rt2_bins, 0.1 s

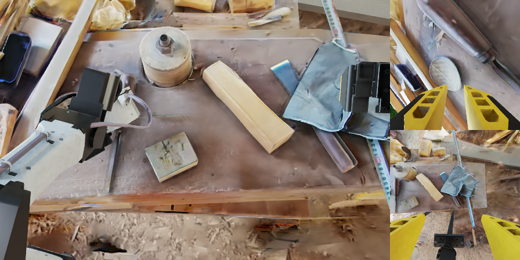R 270 -268 318, 46 2 -89, 1 -100 -1, 94. L 302 219 44, 40 26 -88, -73 -50 -47, 27. Camera -32 -10 927, 35 2 -94, 5 -100 0

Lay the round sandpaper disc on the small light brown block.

0 128 128 128 128 128 128 0 128 128 127 128 128 128 185
